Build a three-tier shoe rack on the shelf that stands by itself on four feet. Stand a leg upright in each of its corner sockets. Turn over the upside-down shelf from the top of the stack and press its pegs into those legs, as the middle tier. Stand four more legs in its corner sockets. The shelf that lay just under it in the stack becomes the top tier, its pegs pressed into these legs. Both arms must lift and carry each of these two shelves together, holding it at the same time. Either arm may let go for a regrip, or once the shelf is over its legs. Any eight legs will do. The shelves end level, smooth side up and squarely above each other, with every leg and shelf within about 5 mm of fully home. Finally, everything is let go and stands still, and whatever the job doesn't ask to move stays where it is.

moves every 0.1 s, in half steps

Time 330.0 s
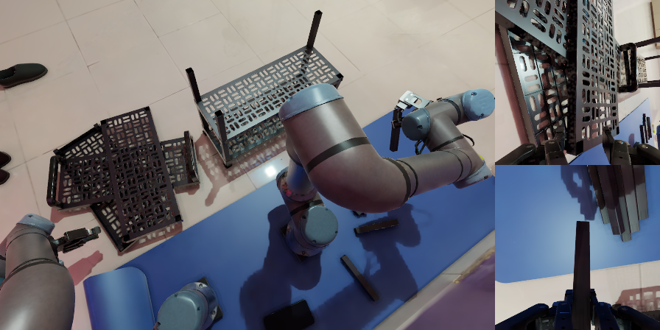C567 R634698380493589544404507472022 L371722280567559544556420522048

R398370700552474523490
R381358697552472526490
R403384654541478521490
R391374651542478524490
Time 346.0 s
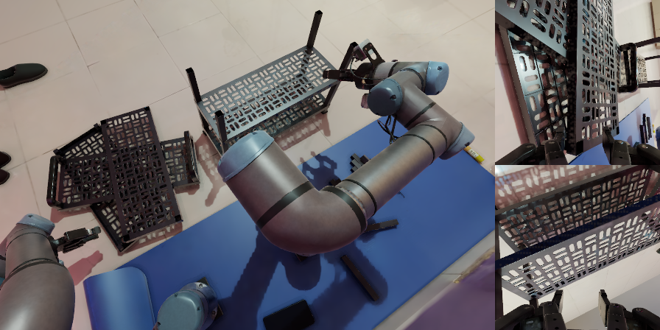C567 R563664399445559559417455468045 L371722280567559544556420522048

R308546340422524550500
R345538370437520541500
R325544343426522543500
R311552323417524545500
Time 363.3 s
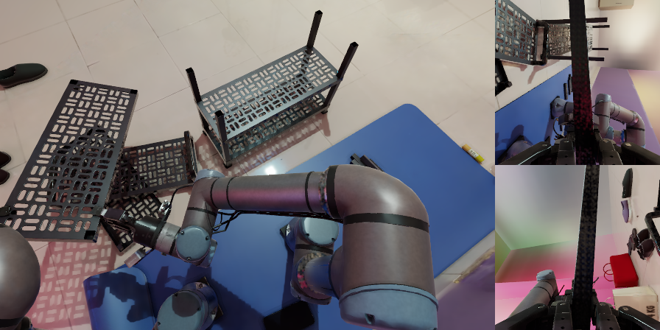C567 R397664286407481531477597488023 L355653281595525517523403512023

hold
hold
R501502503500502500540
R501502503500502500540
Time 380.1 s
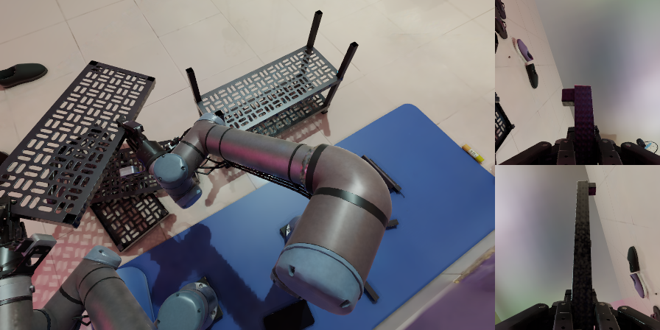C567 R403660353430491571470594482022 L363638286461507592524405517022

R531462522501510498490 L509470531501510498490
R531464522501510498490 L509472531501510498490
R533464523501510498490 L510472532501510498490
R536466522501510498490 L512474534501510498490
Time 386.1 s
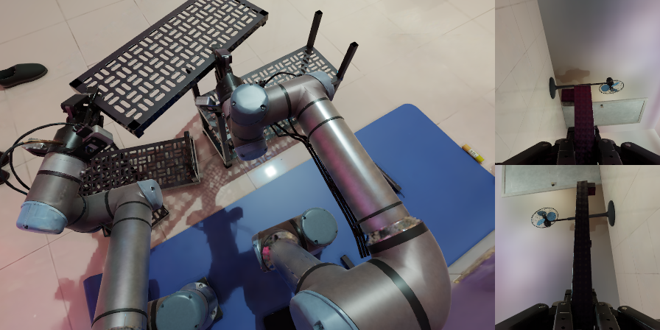C567 R476629391468493595484599502022 L407623349509502600510400501022

R550502517499508497490 L533510535499506497490
R550502517499508497490 L533512535499506497490
R550502517502508497490 L533512535500506496490
R550502517502508497490 L533512535500506496490
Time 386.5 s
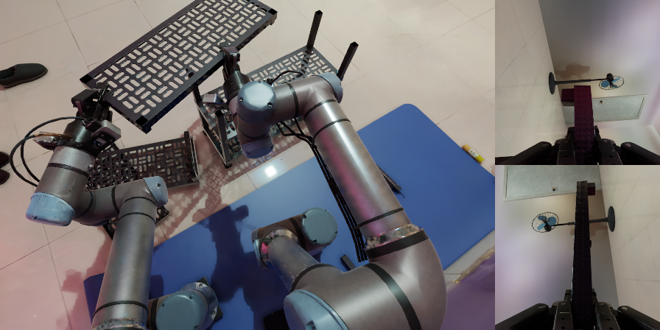C567 R482630393471494596486599502022 L412624353513501599508400500022

R549502516502508497490 L534512533500506496490
R549502516500508496490 L534512533500506496490
R550502515500508496490 L534514533
R550504515500508496490 L534514533499506497490
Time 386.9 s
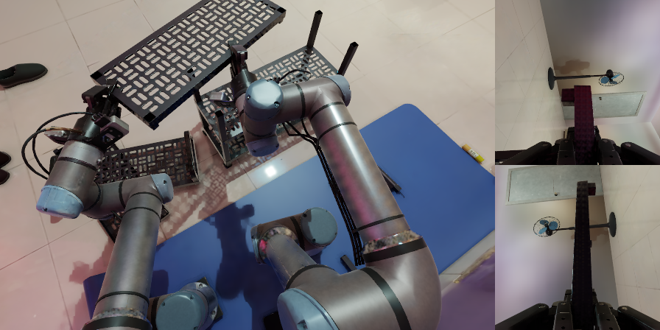C567 R488630395474493596487599503022 L417625357515501599507400500022

R550504515499508497490 L534514533
R550506515499508497490 L534514533499506497490
R550506515499508497490 L534514533499506497490
R550506515499508497490 L534514533500506496490
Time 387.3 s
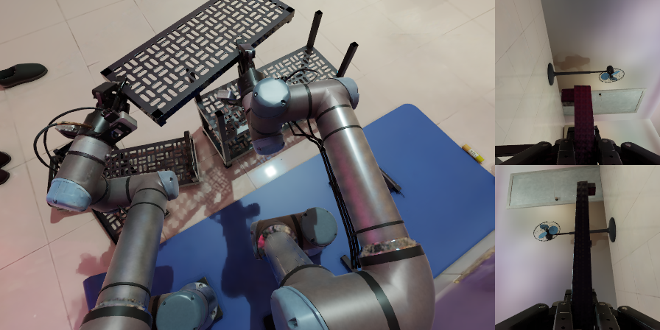C567 R493630397477494597489599504022 L421626361518501598506400500022

R551506513500508496490 L535516531500506496490
R549506512500508496490 L535516531500506496490
R550508510500508496490 L535516531501506498490
R550508510499508497490 L535516531501506498490
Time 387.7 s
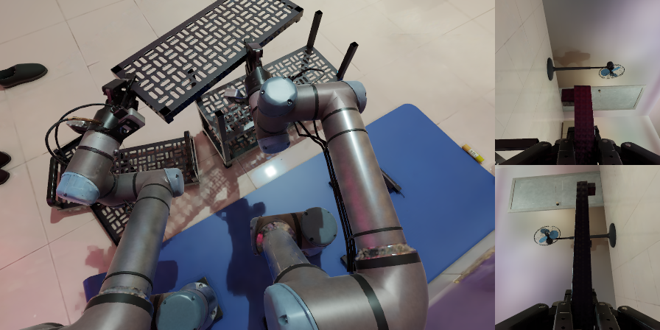C567 R499631398479494598490599504022 L426628365521500598504400499022

R550508510499508497490 L535516531501506498490
R550508510499508497490 L535516531499506497490
R549508512499508497490 L535518531499506497490
R549508512499508497490 L533518530499506497490
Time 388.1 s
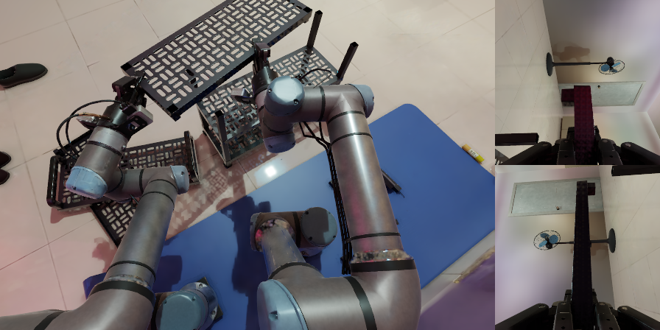C567 R505632400482494598491600504022 L430630368524500597503400499022

R549510509499508497490 L533518530499506497490
R549510509501508498490 L534518528499506497490
R550512507501508498490 L534518528499506497490
R550512507501508498490 L534518528499506497490
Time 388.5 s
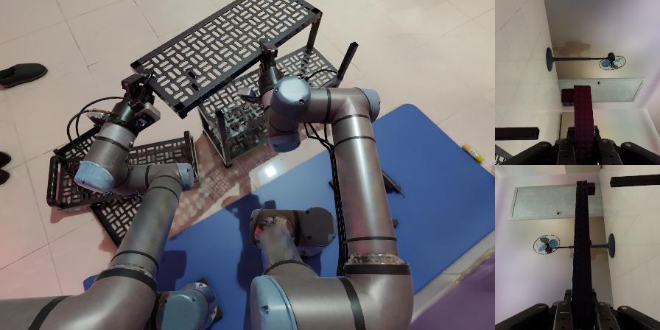C567 R510633401485494599492600504022 L435632371527499596502400499022

R550510507501508498490 L536518529499506497490
R550510507499510497490 L536520529499508497490
R550510507499510497490 L536520529499508497490
R550510507499510497490 L534520528499508497490
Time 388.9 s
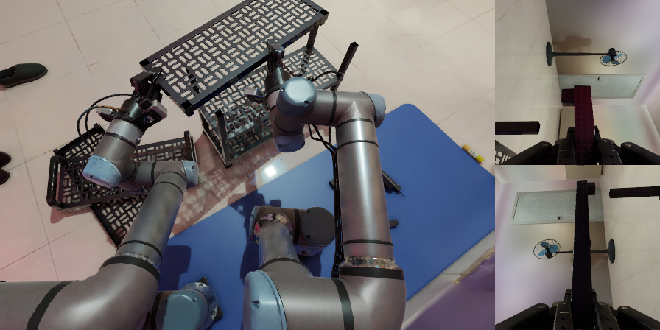C567 R516634402488494599493600505022 L439634375530499595501400499022

R551512506499510497490 L537520528498508499490
R549514505499510497490 L537520528498508499490
R550514503499510497490 L537520528498508499490
R550514503501510498490 L535522527500506500490
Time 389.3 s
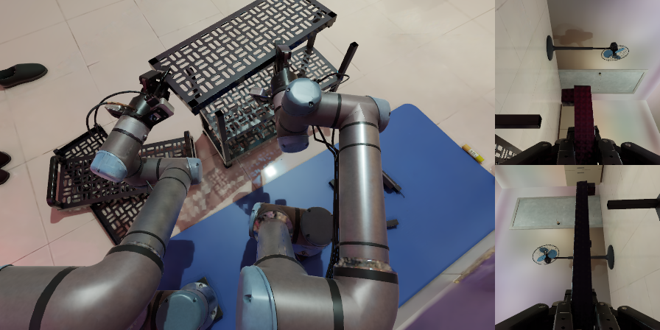C567 R521636402492495600494600505022 L444636378534499594500400499022

R550514503501510498490 L535522527501506498490
R550514503501508498490 L535522527501508498490
R550514503501508498490 L535522527499508497490
R548514502501508498490 L535520527498508499490
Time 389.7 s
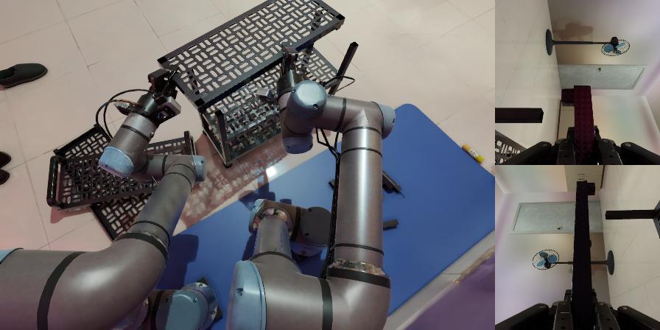C567 R527637402495495600495600505022 L449638381537499593500400499022

R539510501501508498490 L527516521
R537510502501508498490 L523516519
R533510500501508498490 L522516518500504500490
R533512500499508497490 L522516518500504500490
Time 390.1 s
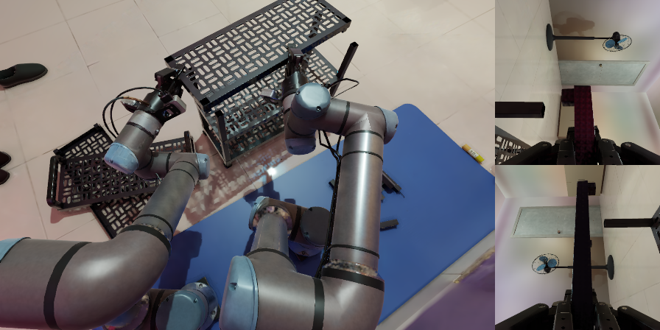C567 R531639402498494600496600505022 L453640383539499592499400499022

R533512497498508499490 L522516518500504500490
R532512499500508500490 L521516515500506500490
R530510497500506500490 L519514514
R527510498 L518514513
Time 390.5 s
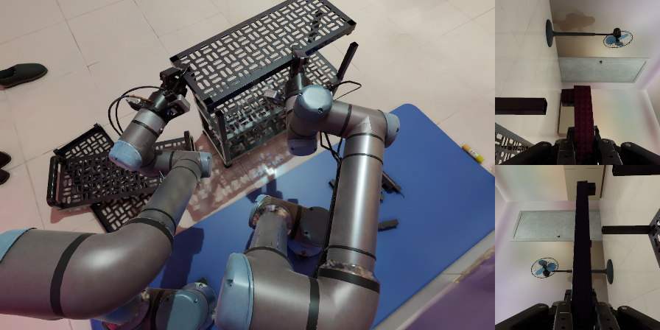C567 R534640402500495600496600505022 L455641385541499591499400499022

R524508499500506500490 L516512512498504499490
R524508499 L514510511
R522506499 L512510510
R520506498 L511510509498502499490
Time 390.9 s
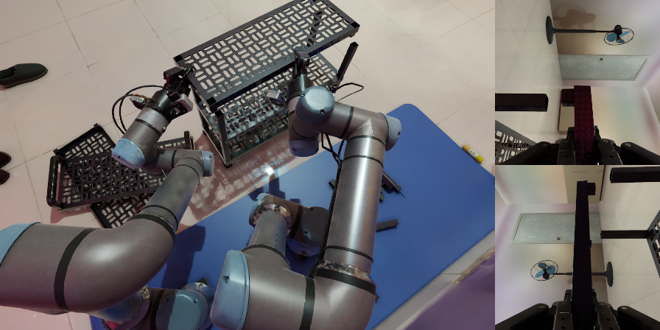C567 R537641402502495600496600505022 L458642386543499590499400499022

R517506499 L508510510
R517504499500504500490 L506510509500502500490
R514504500 L506508509
R514504500 L505508508
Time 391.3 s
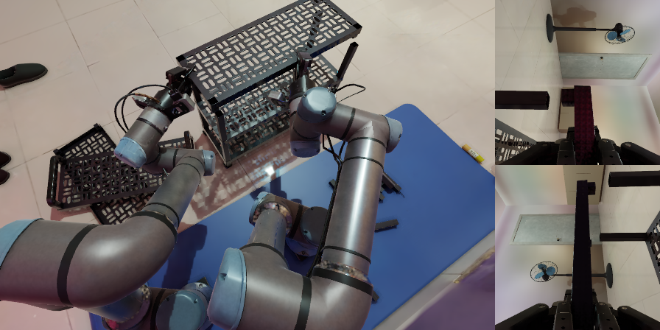C567 R538642402503495600496600505022 L459643387544499590499400499022

R514504500 L505508508
R514504500 L506506506500502500490
R512502500501504498490 L503506507
R512502500 L503506507
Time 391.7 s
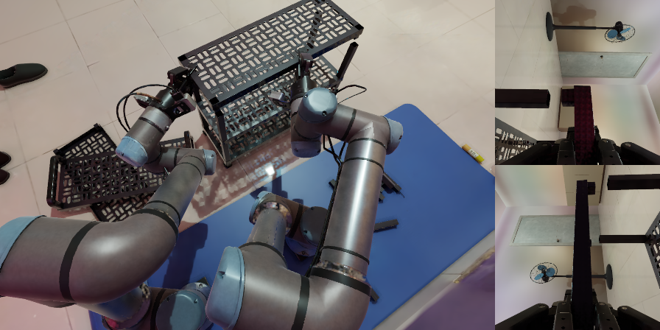C567 R539642402503495600496600505022 L460643388545499590499400499022

R512502500 L503506507
R512502500 L504506505
R513504499 L504506505
R513504499 L504506505500502500490
